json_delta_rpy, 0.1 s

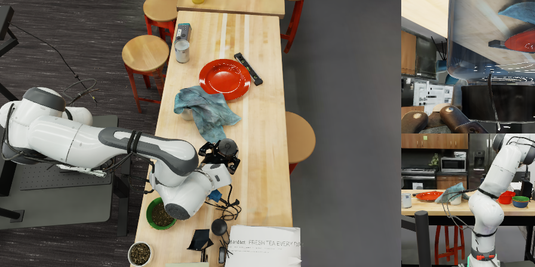R 654 -174 183, 53 71 -46, -80 60 1, 68. Camera 527 -544 1040, 3 45 -89, 100 -8 0

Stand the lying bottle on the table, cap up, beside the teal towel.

{"arm": {"position": {"x": 0.1, "y": -0.2, "z": 0.4}, "rotation": {"roll": -0.1, "pitch": 0.1, "yaw": 0.0}, "grip": 0.33}}
